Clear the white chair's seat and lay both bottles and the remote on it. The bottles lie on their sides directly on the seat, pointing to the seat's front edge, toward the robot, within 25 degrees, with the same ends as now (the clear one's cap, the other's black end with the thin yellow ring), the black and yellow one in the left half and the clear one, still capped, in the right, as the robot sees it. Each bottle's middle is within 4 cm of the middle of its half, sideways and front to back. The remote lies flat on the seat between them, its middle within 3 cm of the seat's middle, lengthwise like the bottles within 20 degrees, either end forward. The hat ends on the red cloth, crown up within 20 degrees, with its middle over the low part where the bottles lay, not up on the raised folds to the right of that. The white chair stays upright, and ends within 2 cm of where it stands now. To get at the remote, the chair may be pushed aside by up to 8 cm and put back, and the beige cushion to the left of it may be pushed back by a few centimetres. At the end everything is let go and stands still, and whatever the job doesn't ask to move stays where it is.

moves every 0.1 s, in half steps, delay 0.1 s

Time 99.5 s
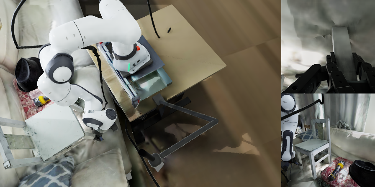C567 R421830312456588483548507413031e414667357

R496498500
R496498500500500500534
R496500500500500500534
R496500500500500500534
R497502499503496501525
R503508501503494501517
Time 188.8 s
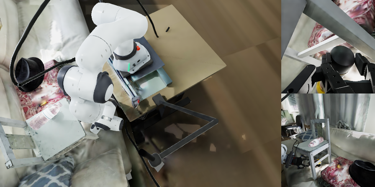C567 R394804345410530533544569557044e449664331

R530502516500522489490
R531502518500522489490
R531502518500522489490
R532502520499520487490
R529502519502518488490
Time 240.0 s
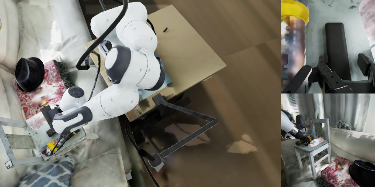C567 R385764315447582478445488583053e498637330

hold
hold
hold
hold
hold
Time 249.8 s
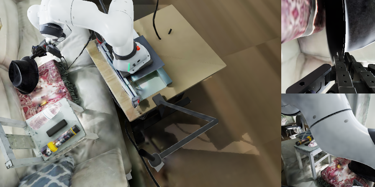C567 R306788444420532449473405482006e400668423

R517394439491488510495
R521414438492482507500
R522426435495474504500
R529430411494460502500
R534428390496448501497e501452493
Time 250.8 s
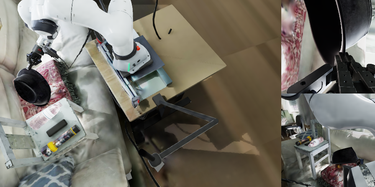C567 R317774410454529416486404475003e398657418

R516476453496464501497
R513500480500478500497
R513520495504486499497e500516511
R512538508507490497497e502526516
R506552519509494496497
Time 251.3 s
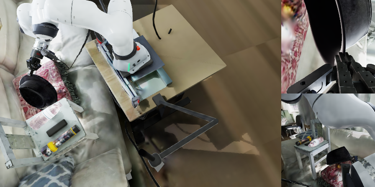C567 R321777401469531410489405470003e398660415

R497554529512496497497
R498566533516496496497
R501566530516496496514
R501564523516496496500
R503560518515494494509
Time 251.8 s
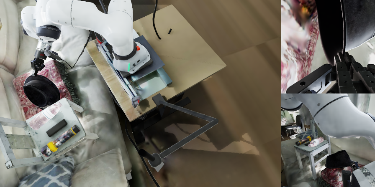C567 R323786406469536412488407466006e398666418

R501554514513494495506e506528519
R496538517512494497507e507522523
R488526520510496498509
R482516526508498499516
R482512526508500499508
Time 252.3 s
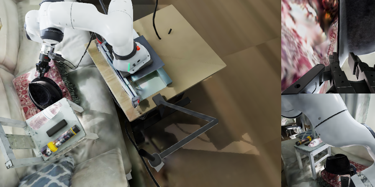C567 R326799409473544415485410458022e399672419

R482502520504500500523
R482494514503500501516
R482490509502500499515
R483490511502500499506
R485490510
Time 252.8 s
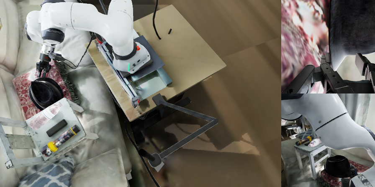C567 R326801410473546416486411456046e400674420

R487492511
R487492511
R490492508
R493494505
R498496501
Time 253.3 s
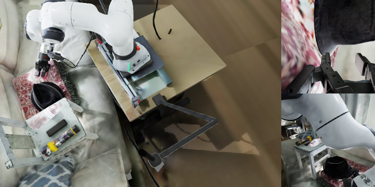C567 R324800412473547416486412455046e400674421

R499496496
R500496496
R500496496
R500496496
R500496496
R500496496
R501496497
R501496497
R502496499
R502496499
R502496499
R502496499
R502496499
R504498499
hold
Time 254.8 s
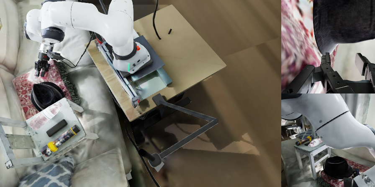C567 R324800412473547416485412456046e400674421

hold
hold
hold
hold
hold
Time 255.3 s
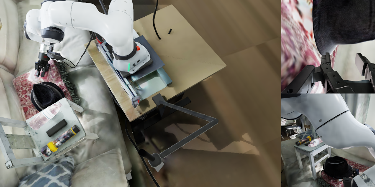C567 R324800412473547416485412456046e400673421

R506496521
R511492539
R517480558
R520468567
R521434565
R520404556494498502500e502420538
R518388545495498504500e503404533
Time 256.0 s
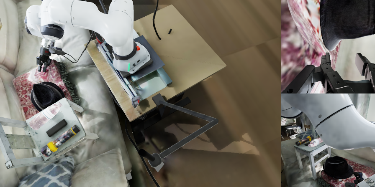C567 R327796422473549417483413454046e400670424

R516380535493498505500
R513396521493500505500
R514420509493500505500
R513452501495498504500
R514474497495498504500
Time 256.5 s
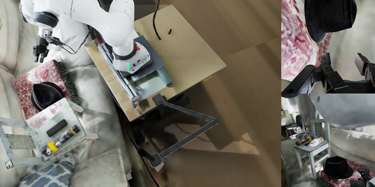C567 R328780429473549417484413454046e400656428

R511488496495498504500
R509494494495498504500
R505494496495496504500
R500492496495496504500
R499494498
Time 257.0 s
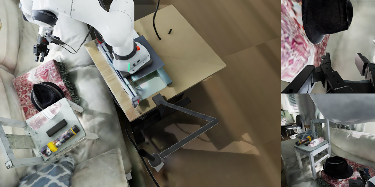C567 R330778428473548417484412455046e400653428

R499496503
R498498505
R498500505
R496500506
R497502503
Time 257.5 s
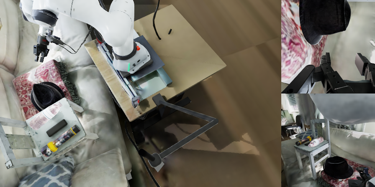C567 R330777428473547416485411456046e401653428

R496502501
R498504501
R499506498
R500506500
R500506500
R500506500
R500506500
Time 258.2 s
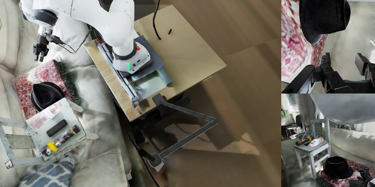C567 R329777428473546416486411456046e401653428

hold
hold
hold
hold
hold
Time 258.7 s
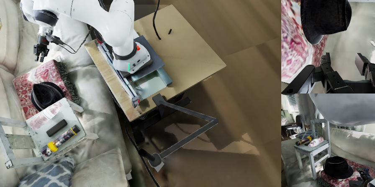C567 R330778428474547416486412456046e401654428

hold
hold
hold
hold
hold
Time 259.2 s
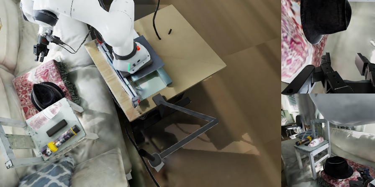C567 R329777428473547416486411456046e401654428

done
